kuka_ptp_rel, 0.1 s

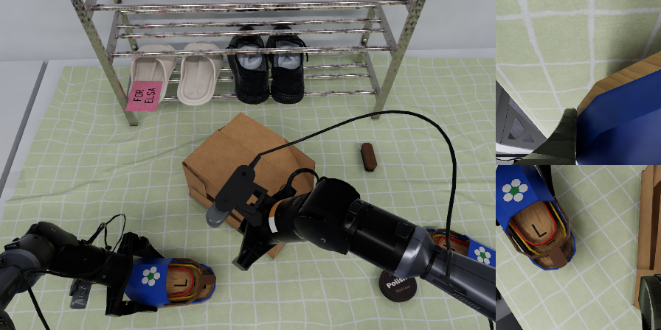R joints 54 95 -83 1 52 -2, 251 48 205, 28 40 -87, 83 -55 1, 0. L joints 13 90 -37 -40 62 -46, 209 224 56, -4 -61 -79, 100 -7 0, 86. Camera 6 50 777, 54 -2 -84, -3 -100 0

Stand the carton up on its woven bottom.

R: PTP_REL {A1 -1.10, A2 2.14, A3 -3.13, A4 0.18, A5 0.72, A6 -0.22}
L: PTP_REL {A1 3.17, A2 -0.04, A3 0.07, A4 0.28, A5 0.38, A6 0.42}
L: GRIP(45.8)
